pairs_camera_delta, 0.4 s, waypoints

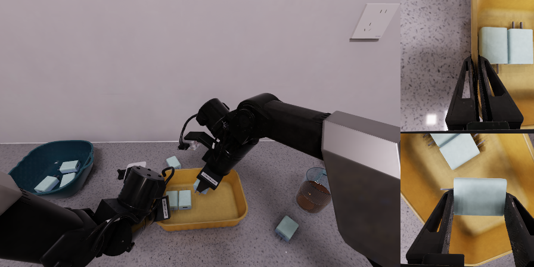R 13 120 459, -36 63 69, 47 -51 72, 47. L -115 175 454, 7 13 99, 98 -17 -4, 7. Camera 489, 0 -77 -64

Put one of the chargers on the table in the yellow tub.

R: position x=-12 y=+18 z=+13 rotation rx=+3.2 ry=-17.4 rz=-9.8 grip=-45 | L: position x=+0 y=+0 z=+0 grip=-6
